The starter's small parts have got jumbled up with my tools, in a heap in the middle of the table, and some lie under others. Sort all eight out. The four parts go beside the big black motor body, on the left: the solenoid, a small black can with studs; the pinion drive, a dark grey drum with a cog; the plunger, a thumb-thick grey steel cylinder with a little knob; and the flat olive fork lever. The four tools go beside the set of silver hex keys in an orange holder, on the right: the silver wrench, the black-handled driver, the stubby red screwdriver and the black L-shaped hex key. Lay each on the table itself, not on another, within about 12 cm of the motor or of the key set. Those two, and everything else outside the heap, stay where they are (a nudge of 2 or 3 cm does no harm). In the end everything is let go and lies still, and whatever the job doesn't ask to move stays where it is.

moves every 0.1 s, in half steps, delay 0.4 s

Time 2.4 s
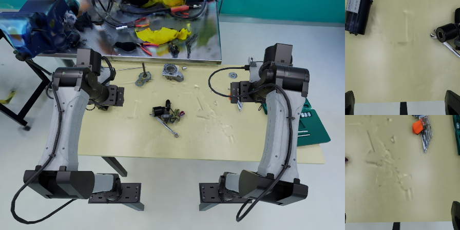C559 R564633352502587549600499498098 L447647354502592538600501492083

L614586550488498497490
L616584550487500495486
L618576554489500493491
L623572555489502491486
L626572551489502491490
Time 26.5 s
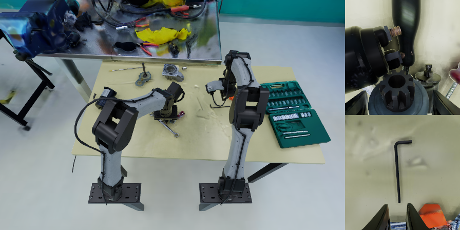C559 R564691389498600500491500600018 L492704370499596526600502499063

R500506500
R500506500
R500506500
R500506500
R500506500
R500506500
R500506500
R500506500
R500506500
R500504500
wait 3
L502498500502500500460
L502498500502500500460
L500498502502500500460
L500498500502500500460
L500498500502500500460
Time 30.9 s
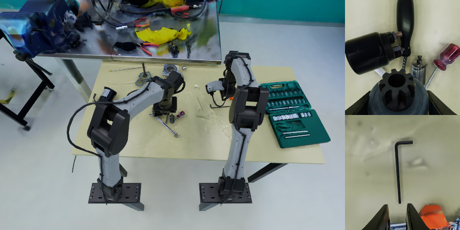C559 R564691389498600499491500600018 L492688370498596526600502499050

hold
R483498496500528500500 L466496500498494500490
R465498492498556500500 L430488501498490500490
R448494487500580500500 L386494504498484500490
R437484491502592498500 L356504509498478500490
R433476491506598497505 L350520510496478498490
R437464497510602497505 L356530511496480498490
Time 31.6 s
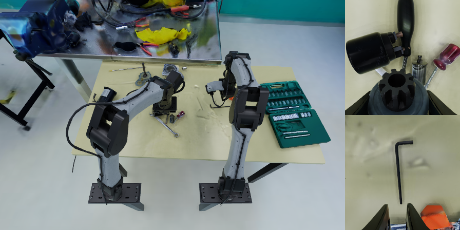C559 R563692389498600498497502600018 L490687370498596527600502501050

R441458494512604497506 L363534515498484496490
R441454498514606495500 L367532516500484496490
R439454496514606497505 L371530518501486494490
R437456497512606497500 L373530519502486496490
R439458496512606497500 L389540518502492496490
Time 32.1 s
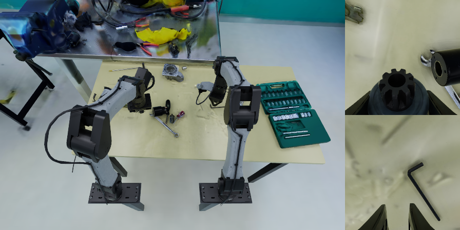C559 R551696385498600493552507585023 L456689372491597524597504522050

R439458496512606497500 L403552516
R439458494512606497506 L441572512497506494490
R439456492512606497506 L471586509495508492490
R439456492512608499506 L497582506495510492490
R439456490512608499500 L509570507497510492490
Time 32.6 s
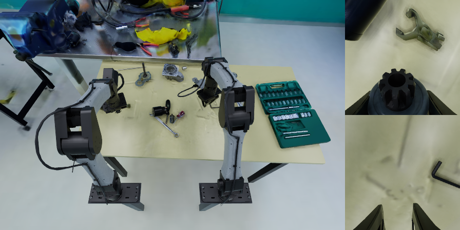C559 R540695383500600494591502540028 L428692375487596526593503537050

R440458488512608499500 L511554511499508494490
R438460488512606499500 L511546511499506494490
R436466487512602499506 L511538507497504494490
R432470489512598499506 L510534503495504494490
R426492488512570501506 L510532499495504492490
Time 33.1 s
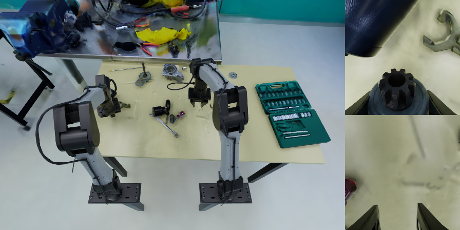C559 R528694382501600494598498481036 L423702375488596525593503536050

R420512488512546501500 L510532497493504493490
R439536494512526503500 L510532497493504493490
R458550504512516503500 L512532497493504493490
R479554514512512503500 L510526497493504495490
R486548522512508503500 L508516497
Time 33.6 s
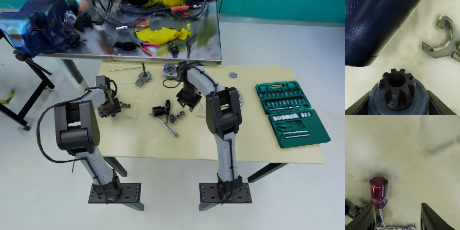C559 R516696377502600494578494438044 L423703376487596526593503535050

R490538523510506503500 L504506500
R492530521510504503500 L502506498
R494520517508504503500 L502506498
R493512513506502501500 L502506498
R493504513506502501500 L504504498
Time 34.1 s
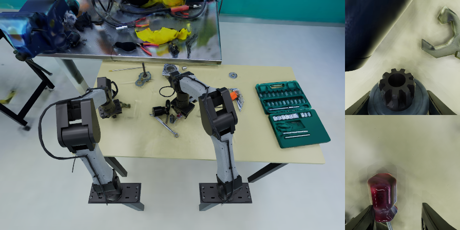C559 R512707376502600495575496434044 L423706376489596524594502534050

R493502511506502501500 L502504498
R495498511506502501500 L502504498
R495498509 L502504496
R495496509 L502504498
R495496509 L502504498
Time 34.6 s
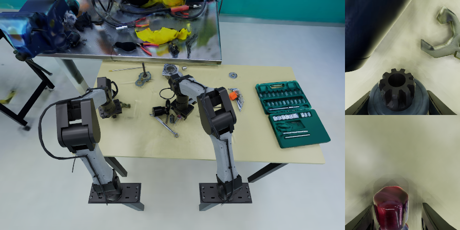C559 R511710376501600497575497434044 L424706376489596524594502534050

R499496506 L502504498
R498496504 L502504498
R500496504 L502504498
R500496502 L502504498
R500496502 L502504498
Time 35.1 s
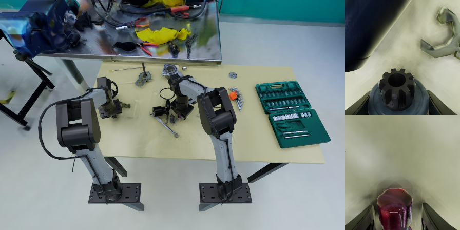C559 R511710377501600498575498433044 L424706376489596524594502534050

R500496502 L502504498
R500496502 L502504498
R500496502 L502504498
R500496502 L502504498
R500496502 L502504498
R500496500 L502504498
R500496500 L500504498
R500496500 L500504498
R500496500 L502504496
L502504498
L502504498
L502504498
L502504498
L502504498
L502498498
L502492498
R500496500500500500460 L502492498500500498516
R500496500500500500460 L502492498500498498516
R500496500500500500476 L502492498500500500514
R498496500500500500475 L498488496
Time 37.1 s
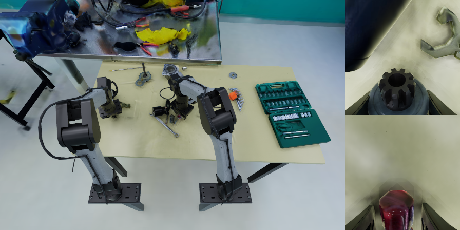C559 R511710377501600499574498433044 L424706376489596524594502534050

R498498500500500500475 L494486497
L492486497
R500470500 L495454492
R500442500 L497422490
R498394502 L499382492
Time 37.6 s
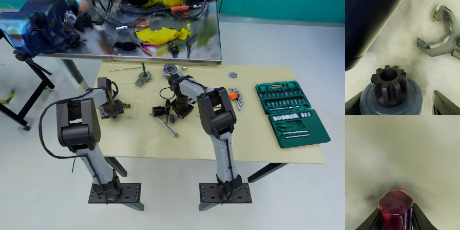C559 R511710377501600499574498433025 L425707376492597524594500533064

R498360502 L499352494506498503500
R500392496 L499386492
R506442485 L498436482
R510494477489500495490 L500482478494498501500
R508514481489500495490 L500496482494498501500
R503514492494500497490 L497492490
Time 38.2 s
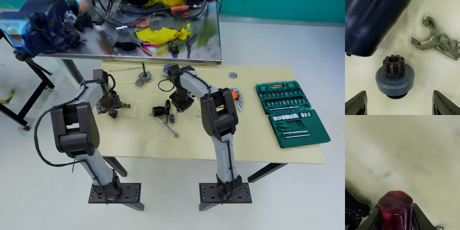C559 R510695380499600502574502433025 L425692376491596526594500533064

R501514494494500497490 L497492494
R502514496 L498492498
R500514498 L498490500
R498512502 L496490500
R498512502 L496492502
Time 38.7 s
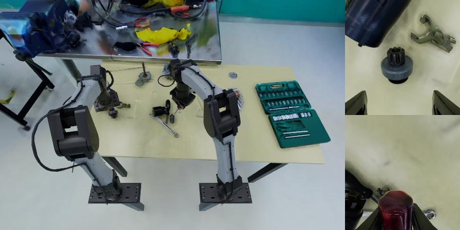C559 R511689378500600500574500433025 L425688374492597523594500533064

R498508502 L498494502
hold
R498498502
R498498502
hold
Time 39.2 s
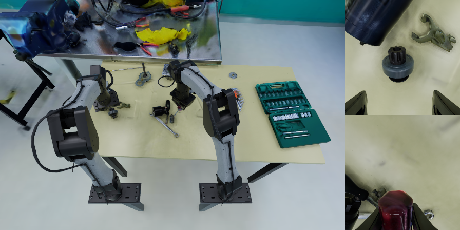C559 R511691377501600498574498433025 L425687374491597524594500534064

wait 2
R535504526502494502490 L526498503494526505500
R572506549504488502490 L553496504489550509500
R613512577508480501490 L575496506483572514500
R643516596510472499490 L581500507479584514500
R648518603512464499490 L577510502473586515500
R641518602512456497490 L572520496471588515500
R637518598512452497490 L574522492469590513500
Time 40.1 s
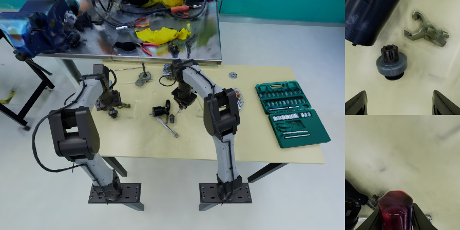C559 R518691382501600499575499434025 L431684375492597524598504518064

R637518594510452495490 L576520492471592513500
R629528583508456495490 L576518494473592511505
R620538570503462494490 L576518492473592509505
R585556541496470496490 L576518492473592507500
R557568524492478499490 L578518492472592505500
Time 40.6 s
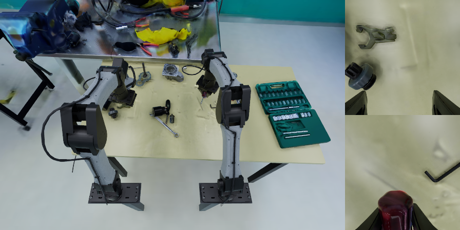C559 R548694404501600508585503447025 L447683377495598518593511464064

R524566501488484501490 L579522490472594503500
R506554495488488503490 L581526487472594501500
R501536494492492503490 L585536485474582499500
R502522500496494502490 L589544485474570499500
R502512498 L581566483478546498505
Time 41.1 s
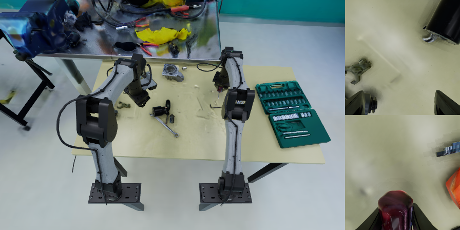C559 R566705415503600509591501459025 L462682380496599512559512420068

R502510500 L573582486482528498505
R502510498 L545596485484514498500
R502508498 L527604489488506497500
R502508498 L513600491488504497500
R502508498 L511590493489502495500
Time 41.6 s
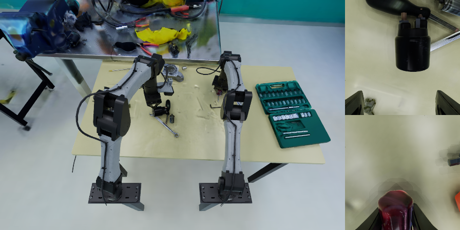C559 R566709414503600506592500460025 L477687380497600505524505403072

R502508498 L510574497491502495500
R502508498 L508564495491502495500
R500506498 L507554491489502495500
R498504498 L507550487490502497500
R498504498 L506546485488502497500
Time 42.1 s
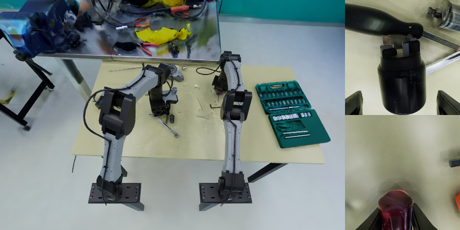C559 R566709414503600506592500461025 L480698380497600503522504402072

L504542483486502497500
L502540484486502497500
L504538481486502497500
L506536481488502497500
L504536481488502497500
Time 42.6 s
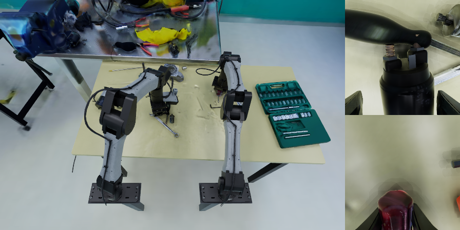C559 R566710414503600505593499462025 L480701381498600505522506403072

L502532484488502499500
L501522488490502499500
L501508492
L502498496
L500494498
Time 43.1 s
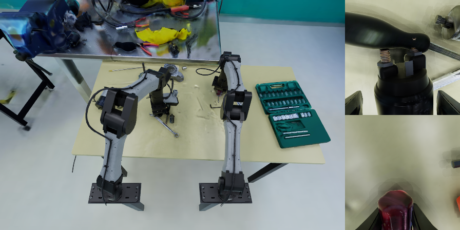C559 R566710414503600505593499462025 L481704380499600503522503402072

L498494498
L498494500
L500494502
L500494502
L500494504
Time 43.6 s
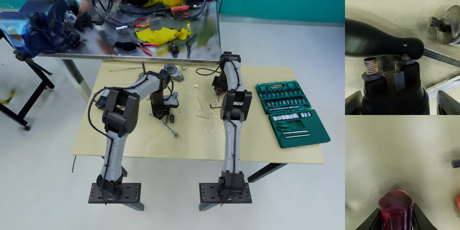C559 R566710414503600505593499462025 L481707378499600499521499402072

L500494504
L500494504
L500494504
L500494504
L500494504
L500496504
L500496504
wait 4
